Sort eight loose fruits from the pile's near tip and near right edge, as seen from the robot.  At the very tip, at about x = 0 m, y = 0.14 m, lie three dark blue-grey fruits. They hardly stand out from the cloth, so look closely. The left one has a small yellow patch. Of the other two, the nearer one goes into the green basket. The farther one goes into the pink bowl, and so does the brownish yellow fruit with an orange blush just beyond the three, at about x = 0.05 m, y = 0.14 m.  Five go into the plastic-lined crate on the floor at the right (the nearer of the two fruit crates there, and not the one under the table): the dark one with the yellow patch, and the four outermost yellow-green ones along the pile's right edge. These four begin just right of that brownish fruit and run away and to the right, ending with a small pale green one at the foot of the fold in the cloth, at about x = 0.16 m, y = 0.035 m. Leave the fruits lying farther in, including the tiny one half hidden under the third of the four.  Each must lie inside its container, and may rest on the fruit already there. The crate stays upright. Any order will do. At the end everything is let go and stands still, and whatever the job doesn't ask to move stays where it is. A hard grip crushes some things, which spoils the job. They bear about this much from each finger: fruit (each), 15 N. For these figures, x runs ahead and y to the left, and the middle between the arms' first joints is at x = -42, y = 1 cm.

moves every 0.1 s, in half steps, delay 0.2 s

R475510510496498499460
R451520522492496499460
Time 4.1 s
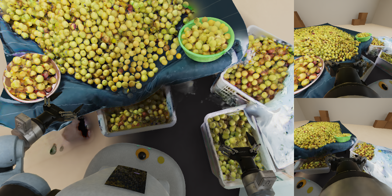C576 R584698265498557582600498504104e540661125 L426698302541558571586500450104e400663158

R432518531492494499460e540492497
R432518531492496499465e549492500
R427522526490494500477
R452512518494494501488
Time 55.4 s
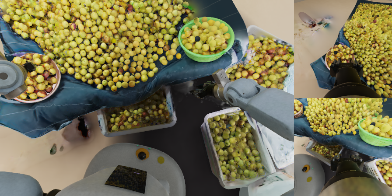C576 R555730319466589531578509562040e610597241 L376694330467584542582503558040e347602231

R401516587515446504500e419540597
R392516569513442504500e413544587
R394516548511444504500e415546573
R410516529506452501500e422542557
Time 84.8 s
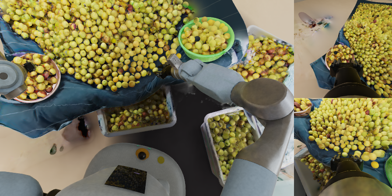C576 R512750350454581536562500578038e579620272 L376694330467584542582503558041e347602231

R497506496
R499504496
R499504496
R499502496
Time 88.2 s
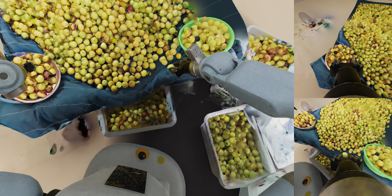C576 R527708336462585537572502570026e600587252 L376694330467584542582503558041e347602231

R491490506
R493494505
R496496503
hold
hold
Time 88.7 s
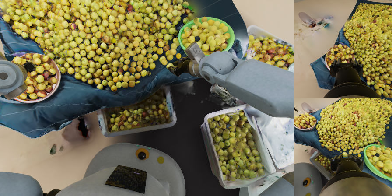C576 R526707337461584537572502570026e600587252 L376694330467584542582503558041e347602231

hold
R518522497496508503500e508514497
R566584481489528508500e523546490
R637670447480554511500e540586475
R706744387469574507500e552614457
R641664410478546500500e534574470
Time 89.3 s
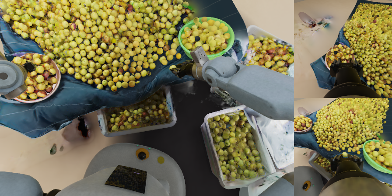C576 R534717335462584540581509559026e602593250 L376694330467584542582503558041e347602231

R658670366475550494500e530574459
R716706300471572486500e536590437
R674666313471548484500e528566449
R644624306473538484500e520550452
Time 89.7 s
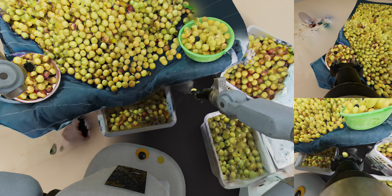C576 R570755312479590538598516515026e610610243 L376694330467584542582503558041e347602231

R653604307479546481500e520548448
R618580329479530483500e516534459
R552536412489512492500e505516481
R519510481e501506494
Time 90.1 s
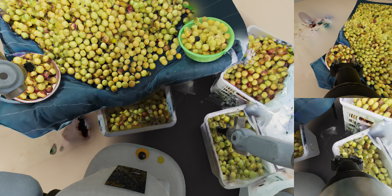C576 R603782271501597523598503481026e615622231 L376694330467584542582503558041e347602231

R515508479
R505502495
R502502498
hold
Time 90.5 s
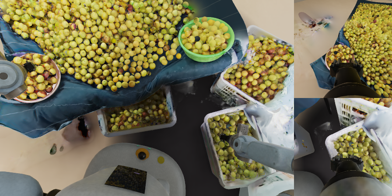C576 R607785265504598521597501477026e616623229 L376694330467584542582503558041e347602231

R501502496
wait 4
R500512502
R501524504
R501524506
R503520506
R503516506
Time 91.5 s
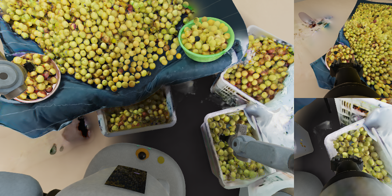C576 R607788264504598520597500477026e615626231 L376694330467584542582503558041e347602231

R501514506
R501512506
R499510504
R499512504
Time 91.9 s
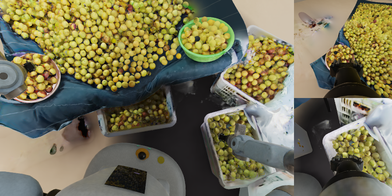C576 R608792265505598520597500477026e613629232 L376694330467584542582503558041e347602231

R499508504
R501504504
hold
hold
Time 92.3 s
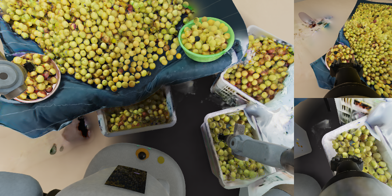C576 R608794265505598520597500477026e613631233 L376694330467584542582503558041e347602231

hold
hold
R498498502502500500514
R498498502500500500509
R499480496500500500505
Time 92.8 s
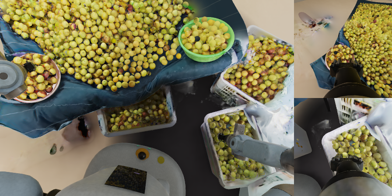C576 R608794266504598520597500477027e613630233 L376694330467584542582503558041e347602231

R503460491
R500438488
R492426487
R487416492
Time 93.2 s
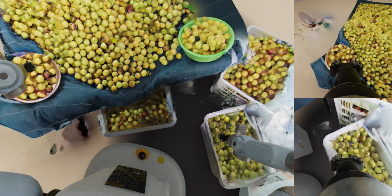C576 R609788265505598521597500477034e615626230 L376694330467584542582503558041e347602231

R485412492
R487426496
R486444498
R490470500
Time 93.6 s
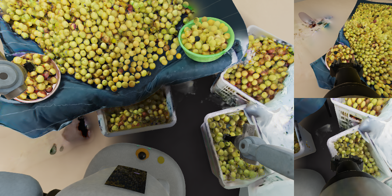C576 R609772263505598521597499477034e620613221 L376694330467584542582503558041e347602231

R492490501
R494500499
R495500497
R495500497
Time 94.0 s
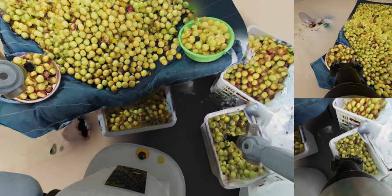C576 R608766263505598521597500477034e621609216 L376694330467584542582503558041e347602231

R496500499
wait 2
L509506503e501506504
L530522509499506496500e500516514
L561542516498514488500e503530528
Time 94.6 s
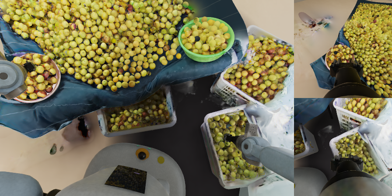C576 R607766263505598521597500477034e621609216 L377694330466584542581503558041e348604232

L591562522495520485500e505542542
L620572527493526481500e512552561
L651578528492534479500e521554576
L670578525492540479500e529554589
